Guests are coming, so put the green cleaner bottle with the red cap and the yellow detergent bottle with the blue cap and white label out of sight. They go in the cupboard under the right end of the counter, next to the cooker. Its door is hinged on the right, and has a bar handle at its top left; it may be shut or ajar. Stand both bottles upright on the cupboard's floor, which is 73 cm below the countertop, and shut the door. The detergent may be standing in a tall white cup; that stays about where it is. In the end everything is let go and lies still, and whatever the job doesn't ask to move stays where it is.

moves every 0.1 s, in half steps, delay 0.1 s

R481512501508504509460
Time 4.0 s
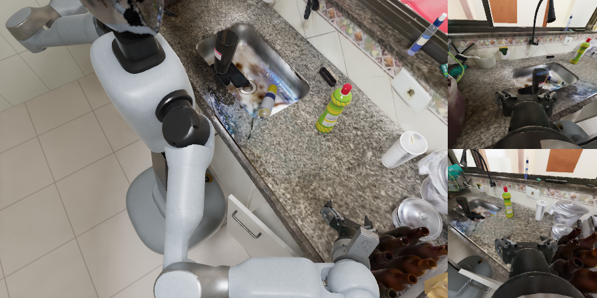C564 R592701300536560571589500454102e476671248 L451702516579560514520496402102e335666436

R462522501518506519460
R433540502530510533460e453482498
R418548500537514540461e443472498
R409564491538518545473
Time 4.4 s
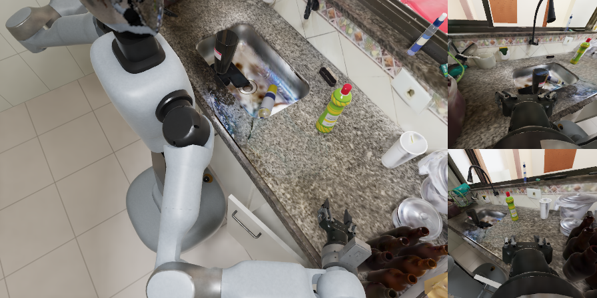C564 R582705302531553579585523452055e470670248 L451702516579560514520496402102e335666436

R409562494540518545485
R407562495539522543500e436482510
R407564495538526542500e429470510
R398576492531532542500
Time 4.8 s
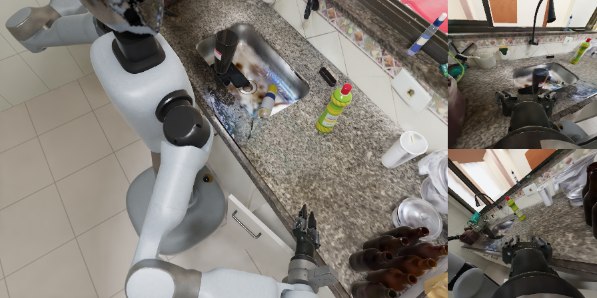C564 R564716302529536588565560454035e456668250 L451702516579560514520496402102e335666436

R399576494529538539500
R403572493525546534500e389480547
R409572491520550530500e391464553
R405578492513550530500
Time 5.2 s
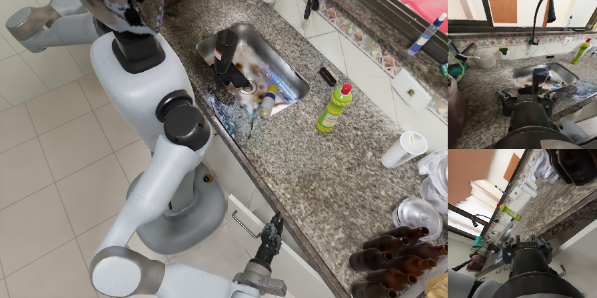C564 R545731299547529583532582453035e435665258 L451702516579560514520496402102e335666436

R409578491510552529500
R411584493506550537500e419454562
R413592494503544544500e448438540
R415600500496528551500
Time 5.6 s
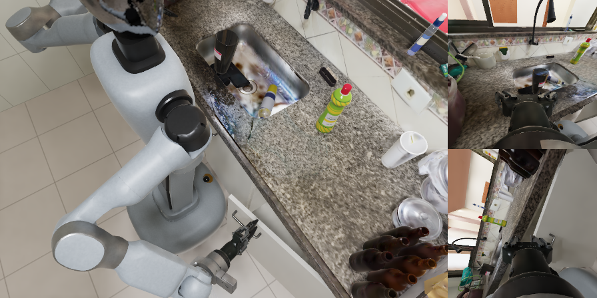C564 R528749296567539563493588453035e417659271 L451702516579560514520496402102e335666436

R425604500494516555500
R449578503494506545500e533460463
R462560504496502537500e550458446
R476532504497498521500
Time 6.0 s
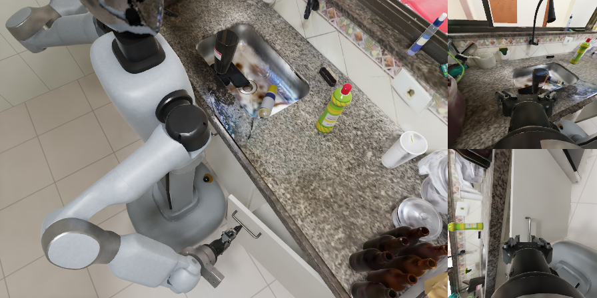C564 R515768295556564553457577452035e416652270 L451702516579560514520496402102e335666436

R491508504
hold
hold
R512520518
R527538532
